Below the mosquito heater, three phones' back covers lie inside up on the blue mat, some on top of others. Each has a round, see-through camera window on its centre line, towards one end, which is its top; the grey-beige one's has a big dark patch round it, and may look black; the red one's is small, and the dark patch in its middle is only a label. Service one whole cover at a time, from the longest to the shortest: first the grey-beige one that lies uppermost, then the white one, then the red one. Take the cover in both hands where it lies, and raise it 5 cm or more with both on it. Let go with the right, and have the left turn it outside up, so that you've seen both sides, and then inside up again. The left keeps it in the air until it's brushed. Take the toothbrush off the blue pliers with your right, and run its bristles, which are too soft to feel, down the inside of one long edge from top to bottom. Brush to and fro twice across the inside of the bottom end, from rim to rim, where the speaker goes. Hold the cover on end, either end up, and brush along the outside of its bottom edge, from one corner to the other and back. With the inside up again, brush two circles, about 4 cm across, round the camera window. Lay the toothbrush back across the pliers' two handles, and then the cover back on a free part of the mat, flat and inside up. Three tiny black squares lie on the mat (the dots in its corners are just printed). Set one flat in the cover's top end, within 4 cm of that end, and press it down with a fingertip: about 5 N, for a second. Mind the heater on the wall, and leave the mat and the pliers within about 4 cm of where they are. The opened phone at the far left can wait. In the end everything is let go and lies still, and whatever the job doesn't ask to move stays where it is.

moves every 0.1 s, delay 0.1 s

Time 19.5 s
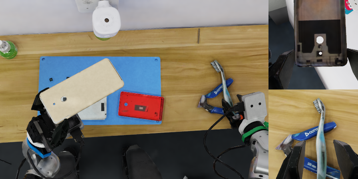C579 R574705288478562575596502526040e565656216 L471651276539421548448524582071e450665219

L499501503487501495490
L500501504483501494490
L501501504481502492490
L501501504480502492490
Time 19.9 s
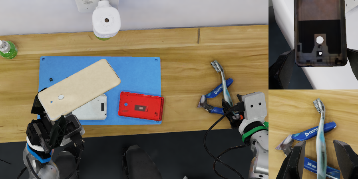C579 R574705288478562575596502526040e565656216 L469653277533429562449542575071e447663214

L501502504479502492490
L501502504479501492490e482489491
R501501503 L502502504479501491490e482489494
R503502505501500501500 L501503504479500491490
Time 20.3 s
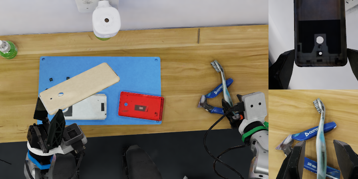C579 R574705288478562575596502526040e565656216 L469654279528445578455564562071e442660209

R502506507 L499505504478500490490
R500509506 L499505504479500491490
R499510505 L500504503479501491490
R497511504 L500504503479500491490
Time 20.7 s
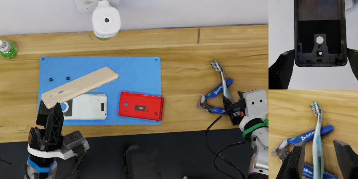C579 R575706290478561576597502525040e564656219 L469656280522465591463583541071e438656206

R497510503 L500504503478501491490
R496510503 L500505503478500491490e487490502
R496509503 L500505503478501491490
R496508504 L500506503479500491490
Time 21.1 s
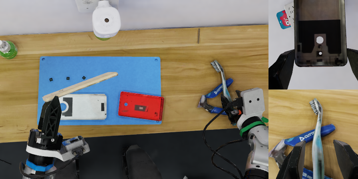C579 R575709291479561576597502525040e564657222 L468659281520488597472595517071e434653206

R497507503 L500505502479500490490
R496507503 L500505502478500491490
R496506502 L499504503478500491490
R496505502 L499503503479500491490
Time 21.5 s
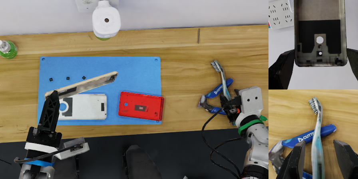C579 R575711293479561576597502525040e563657225 L468662281520514597483598490071e430651208

R496504501 L500504503479500491490
R496504501 L499505502479500492490
R496503501 L499505502479500492490
R495502502 L498505502479499492490e500502512
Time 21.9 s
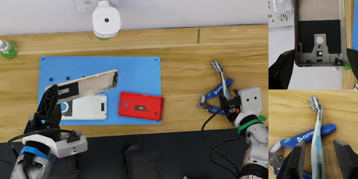C579 R575711293479561576597502525040e563657225 L469664282523537590494593464071e429650212

R495502501499499500461 L498504502479499492490e502504513
R495501501499499500461 L498504502479499492490
R497500502500499500476 L498504502479500492490
R499501501500499500486 L498504502479499491490
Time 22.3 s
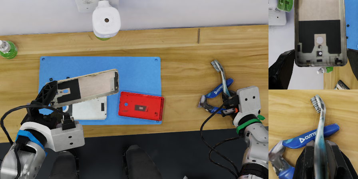C579 R574712293478562576597503526015e562657226 L469666283527557577503580440071e429651218

R500501500500500500486 L498505501479499492490
R500501499500500500486 L497506502478498492490
R500499499 L497507502478498492490e505503521
R500498499 L496506502478498492490e504500520
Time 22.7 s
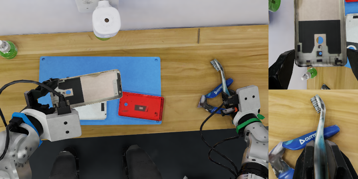C579 R574712293478561576597502526015e562657226 L470668283535572560510561421071e429651226

R499487499501499499490 L496506502478498492490
R498476500502498498490 L496505503478498492490
R492465500505495495490 L497504503480497493490
R487458502509493494490 L497503503482497494490e496488517
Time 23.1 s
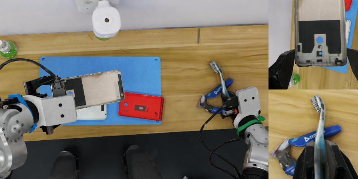C579 R573708292477562575596500529015e563657221 L471670283542582539515536408071e430651233

R483457501511491493490 L497502502485498494490e494486514
R481458501511490493490 L498503501485498494490
R478459500511490492490 L500502502485498493490
R478463499511491492490 L499501504486498494490
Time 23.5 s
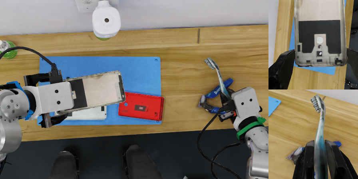C579 R566695291473556578591489540015e565655213 L471672282548585523518516403071e429647238

R476465497511490492490 L498500503489499496490e496488510
R474467496511490491490 L498499503493499497490e494486508
R474470495510490491490 L498498503495499497490
R471473495510490491490 L500497504497499497490
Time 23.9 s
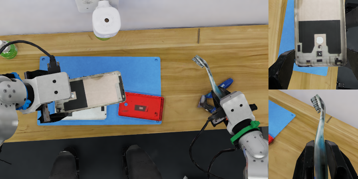C579 R557684289468549581584476548015e566653207 L471673282552585511518502402071e429644241

R469475494510490491490 L498495506
R469477494510490491490 L497495506
R468479493510490491490 L497495505e493488502
R466480492510490491490 L497495506e493487502
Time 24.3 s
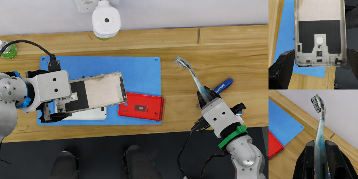C579 R546676287462543582575462555015e565652204 L472673282553584509518499402071e429644242

R467482492509491491490 L499496503
R466484491510490491490 L501498502
R464486491510490490490 L497498502
R466488491509490491490 L497498502
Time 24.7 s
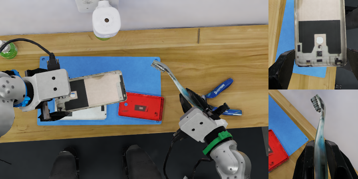C579 R534670285456538581563449558015e565652203 L471673283554584509518499402071e428641242

R464488491509490491490 L499498502
R463488491510489491490 Le496492501
R466490491510490492490 Le496492501
R466492491510490491490 L500502498
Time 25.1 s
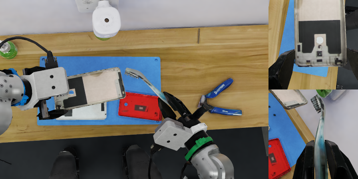C579 R522666282449534579549436559015e565653205 L471672284553584511520501402071e427640242

R463492490511489490490 L501502498
R469493492509490492490
R469495491509490492490
R469496491509489492490e489510508
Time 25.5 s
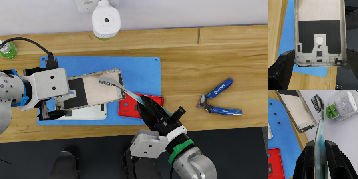C579 R510664280443531576534425556015e564655209 L471672283553584510519500402071e426639242

R472496492509491492490e488510505
R477498492508491492490
R480499493507491493490
R481499494507492494490
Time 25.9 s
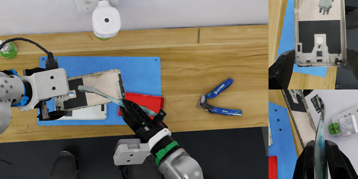C579 R501663277437529572521417551015e561658212 L471672283553584510519500402071e426639242

R484499495505493495490
R489499496504495496490
R491499496504495497490e494503499
R491500496504495497490e494503499
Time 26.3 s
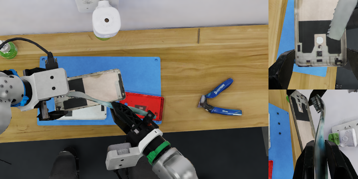C579 R497662276433529569511413547015e561659215 L471672283553584510519500402071e426639242

R491499497504495496490
R491499497505495496490
R491499497504495497490
R493500497503496498490
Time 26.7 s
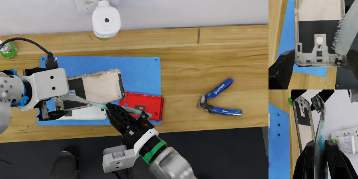C579 R494662276431528566505410543015e560659215 L471672283553584510519500402071e426639242

R495499498502497499490 Le498495501
R497500498 Le498495501
R498499499
R498499499
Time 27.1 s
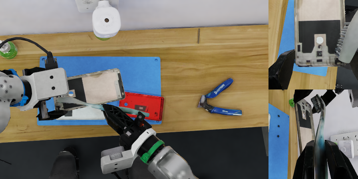C579 R493662275429528565502409542015e560659216 L471672283553584510519500402071e426638242

R498499499
R498500499
hold
hold
